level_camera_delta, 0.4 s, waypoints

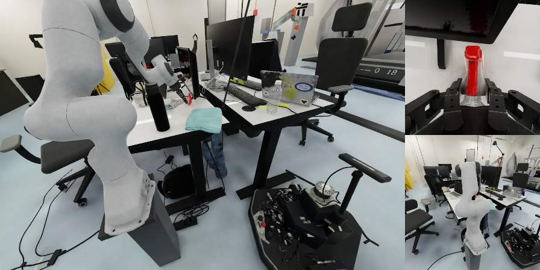R -159 375 994, 39 91 14, 37 -1 -93, 32. Camera 413, -4 57 82, 100 8 0

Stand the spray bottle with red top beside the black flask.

R506506513502500500468
